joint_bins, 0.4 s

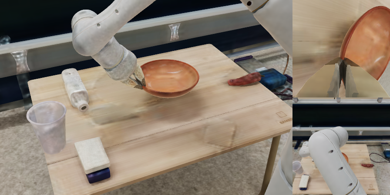R joints 39 52 28 82 -39 86 -109, 568 110 93, 7 -57 -82, 10 -82 57, 7. Camera -232 442 665, 75 -33 -58, -40 -92 0

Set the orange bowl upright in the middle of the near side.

122 127 135 151 163 118 190 0
